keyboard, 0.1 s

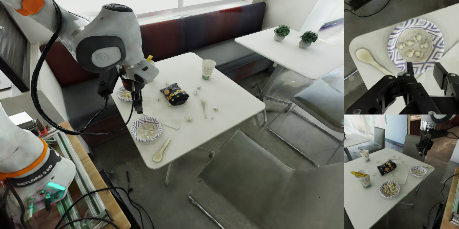R -126 453 430, 0 100 1, -22 -1 98, 35. Camera 646, 1 75 66, 100 -1 0

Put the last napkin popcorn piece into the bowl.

> x1
